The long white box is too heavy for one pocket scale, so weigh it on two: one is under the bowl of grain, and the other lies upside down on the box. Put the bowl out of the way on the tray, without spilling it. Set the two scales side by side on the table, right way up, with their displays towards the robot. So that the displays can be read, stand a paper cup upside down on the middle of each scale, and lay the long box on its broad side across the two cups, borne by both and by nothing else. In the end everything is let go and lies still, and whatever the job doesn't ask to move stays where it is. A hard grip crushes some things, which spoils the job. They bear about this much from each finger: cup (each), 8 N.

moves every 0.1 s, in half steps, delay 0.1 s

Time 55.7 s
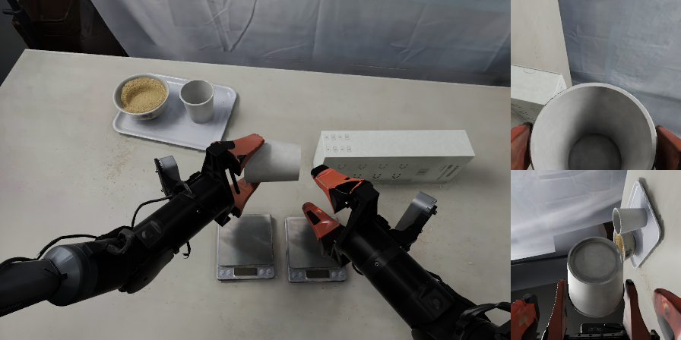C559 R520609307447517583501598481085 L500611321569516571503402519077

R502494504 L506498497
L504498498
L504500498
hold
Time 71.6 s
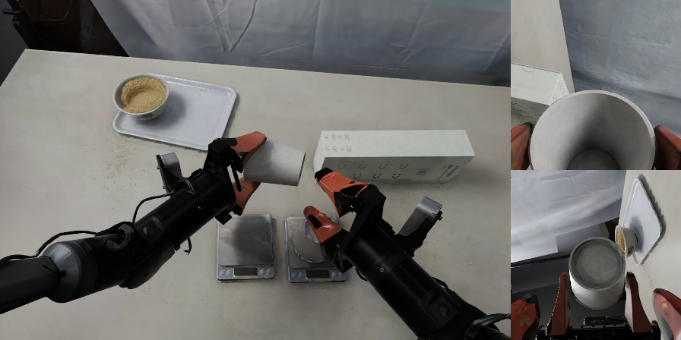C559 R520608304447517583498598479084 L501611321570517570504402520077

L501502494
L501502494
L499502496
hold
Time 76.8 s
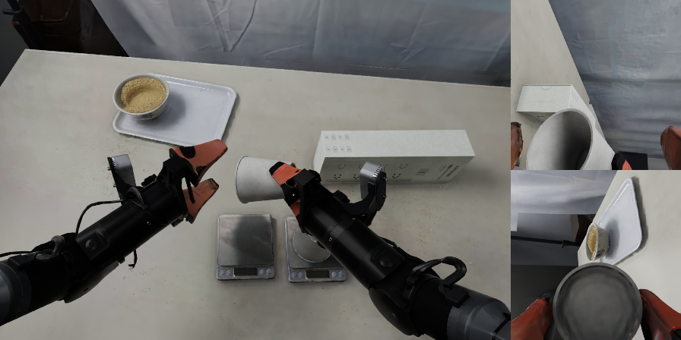C559 R508616314446531578538592489059 L483609317571517569523403501094

R480514488510480454500 L459516493522504531500
R480514488512478456500 L459518493521504534500
R478512489512476456500 L459516495521504534500
R480512488510476456500 L461516493521504534500
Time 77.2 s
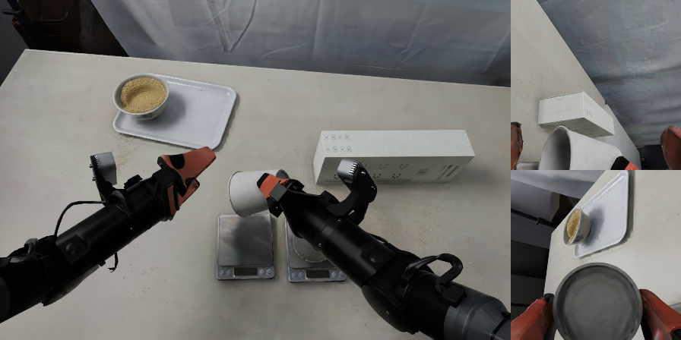C559 R505619312445540574558582499059 L478610316570518569535407489094

R480514486510476456500 L459520493521502534500
R480516486510474456500 L457522494521500534500
R480516486511474458500 L457520495519500536500
R480516488511474458500 L459518495519502536500
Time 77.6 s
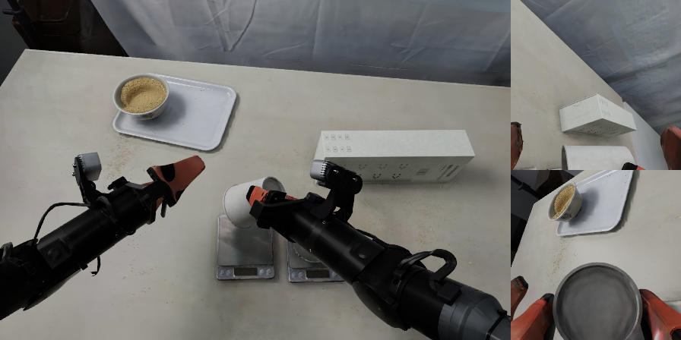C559 R502621310446549568576563516059 L472610315568521570551418474094

R482520488509472459500 L459520493519502536500
R482522488509472459500 L457522494519502536500
R482522488507472459500 L457522494519500536500
R480522486509470459500 L459518493519500536500
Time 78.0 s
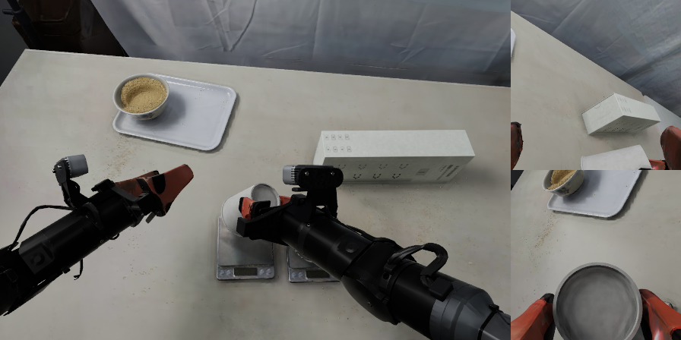C559 R499624308447558562585542533059 L466611314566524571564432464094

R480522486507470461500 L459518493519500536500
R482522486507470463500 L459520495517500536500
R482522486505470463500 L459520495515500536500
R482522486505468463500 L459520493515500536500
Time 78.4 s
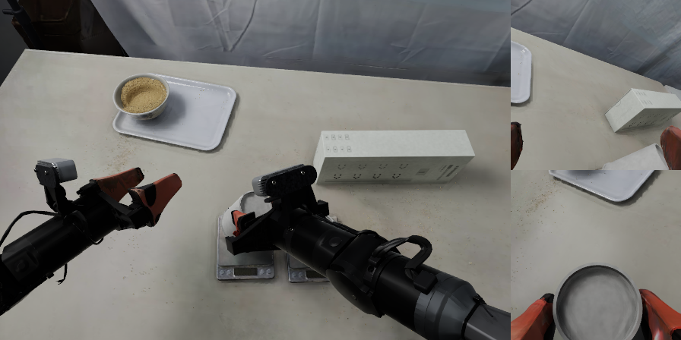C559 R496626306449565557584525548059 L462611314563526573572447456094

R484524488507466461500 L457520494515500538500
R484524488507464461500 L457522494515498538500
R487528490504470469500 L459520495513498539500
R489532489503476477500 L459520495513498537500
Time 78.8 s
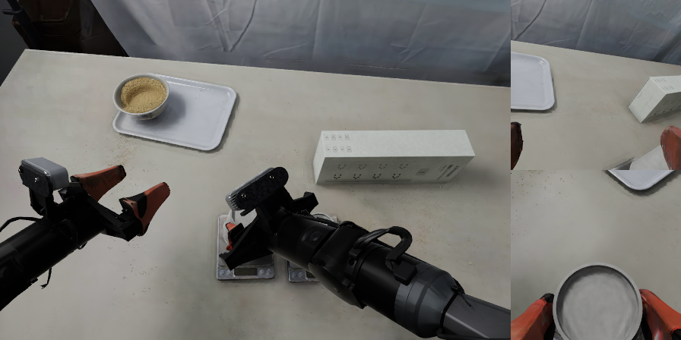C559 R493630304453572551576505564059 L456612313560529575580467449094

R493536493500488488500 L459520497511498535500
R495536495497496494500 L463518497510498533500
R496530497 L469516496508498527500
R496526499 L473514497505498522500
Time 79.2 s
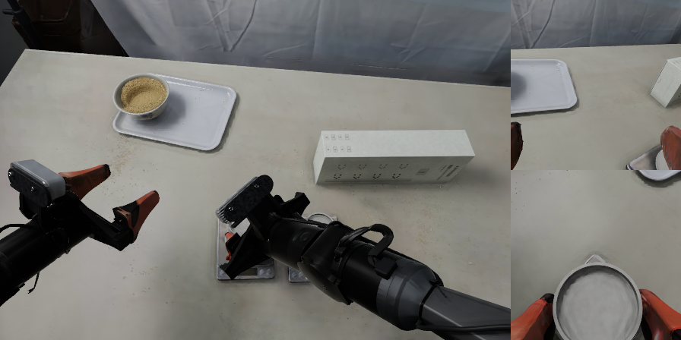C559 R493636303455576547571498570059 L452613312555533577583487446094

R498522498 L474514499503498520500
R498522498 L476512501502496518500
R498522498 L478510501504496516500
R498522498 L476508503504496516500
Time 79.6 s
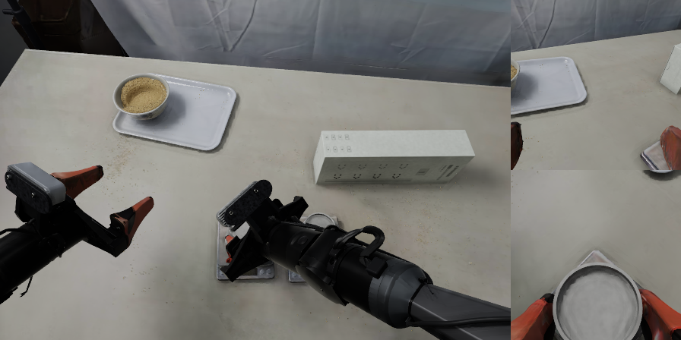C559 R492639303455576547571498570059 L450614311553535577583496444094

R498516498 L478508503502496514500
R498510498 L482508502501496508500
R498506498 L486506504501496506500
R498504498 L488504504499494504500
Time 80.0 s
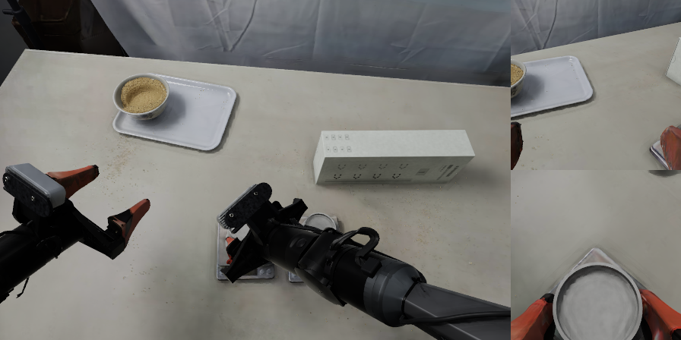C559 R492640303455576547571498570059 L448614311552537578583501444094

R498504498 L490506503
R498506496 L488506504
R500504498 L492504503
R500504498 L494504503
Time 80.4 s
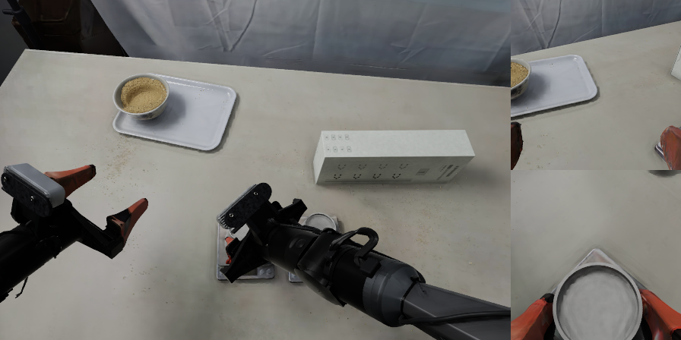C559 R492641303455576547571499570059 L447615311550537578584502445094

R500504498 L496502501
hold
hold
hold
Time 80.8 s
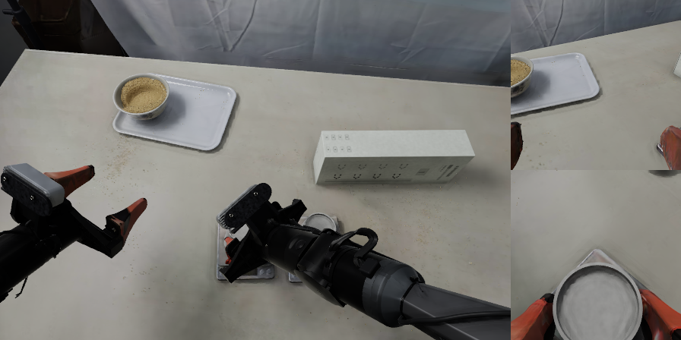C559 R492641303454575547572499570059 L447615312549538578584502446094

hold
hold
hold
R502502498500500500525
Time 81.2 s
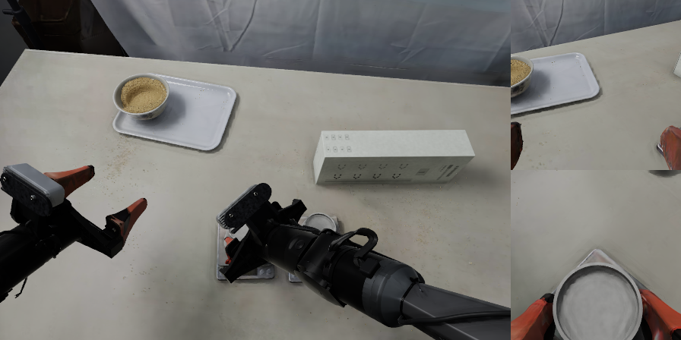C559 R492641303455575547572499570059 L447615311549538578584502446094

R502502498500500500525
R500498500500500500513
R499492504
R499492504
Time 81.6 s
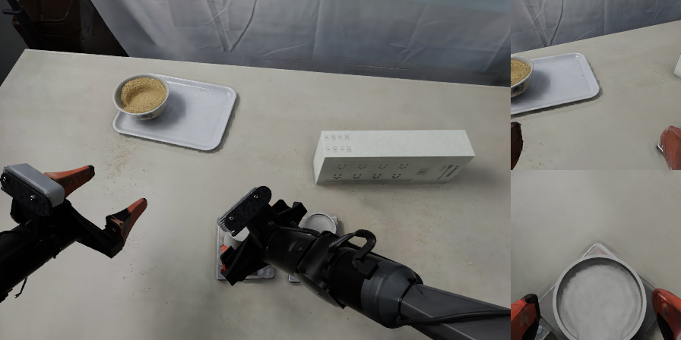C559 R492642302455576546571499570084 L447615311549538578584502446094

R499492504
R499492504
R514452496
R529412488502502498500
R551414501505496489500
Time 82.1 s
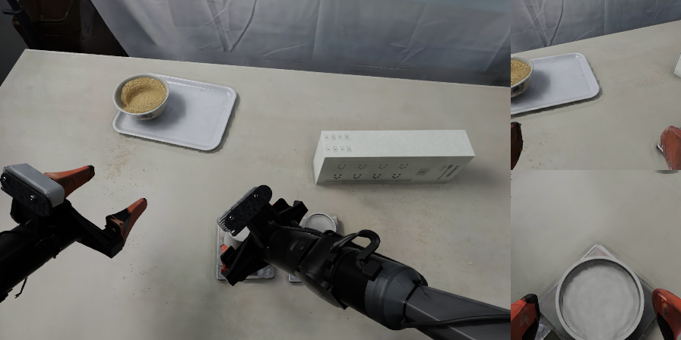C559 R493638302455576547571499571084 L447615311549538578584502446094

R567436522507494479500
R575462535509488473500
R577472536506488471500
R578472538507486473500
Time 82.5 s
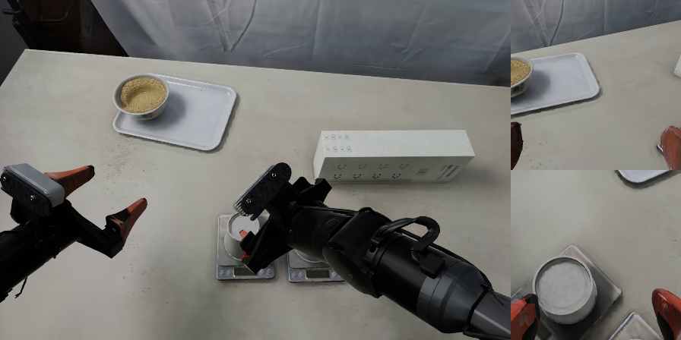C559 R504627306461578549566487574084 L447615311549538578584502446094

R578470540507486473500
R558478531503490479500
R558480531501490480500
R565482534499488480500
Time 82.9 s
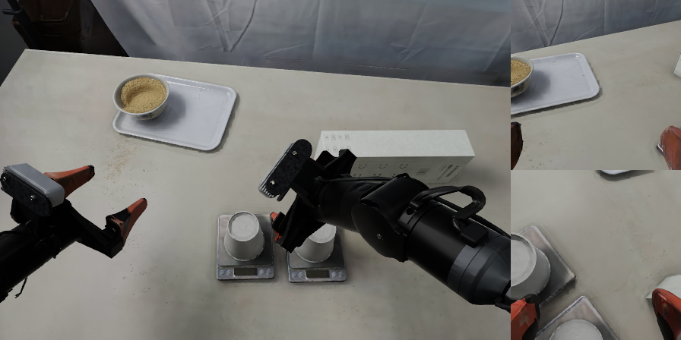C559 R513623312468581549559477577084 L447615311549538578584502446094

R576480539499486476500
R558488529500488482500
R558496529496488482516
R565502532493486481516
